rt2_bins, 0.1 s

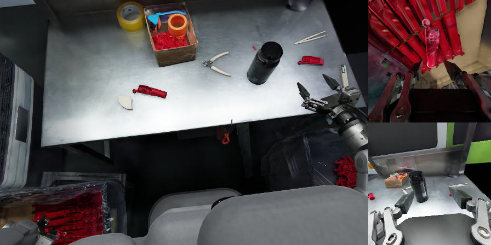R 421 -346 173, 94 23 -25, 23 -97 -1, 88. L 37 690 -260, -2 29 -96, -86 48 16, 56. Camera 112 81 849, 30 -3 -95, -10 -100 0

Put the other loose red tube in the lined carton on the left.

0 128 128 128 128 128 128 0 128 127 138 128 128 127 94
